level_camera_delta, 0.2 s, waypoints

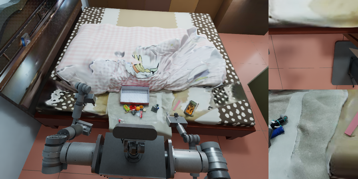R 359 1168 529, -10 49 87, 99 15 3, 80. L -383 1140 596, 2 100 1, 100 -2 -6, 80. Camera 1263, 2 83 56, 100 -2 0

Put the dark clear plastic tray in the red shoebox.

R442484534494493506500
